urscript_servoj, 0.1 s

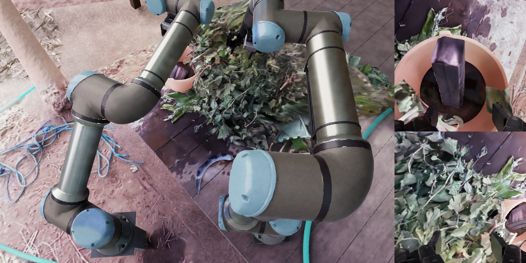R joints 81 -92 89 -99 -83 6, 548 -222 389, 22 10 -97, 22 96 15, 62. L joints 58 -39 26 -72 -87 -4, 746 24 254, -6 12 -99, 46 88 8, 67. Camera -106 -32 1031, 47 -2 -88, -6 -100 -1
servoj([1.4146, -1.6127, 1.5480, -1.7259, -1.4471, 0.1060]) # right
rq_move(74) # right
servoj([1.0180, -0.6848, 0.4616, -1.2495, -1.5117, -0.0647]) # left
rq_move(61) # left

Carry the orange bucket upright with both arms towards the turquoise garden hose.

servoj([1.4943, -1.4245, 1.3616, -1.6553, -1.4291, 0.2468]) # right
rq_move(104) # right
servoj([1.1361, -0.7757, 0.6591, -1.4351, -1.6110, -0.0114]) # left
rq_move(116) # left
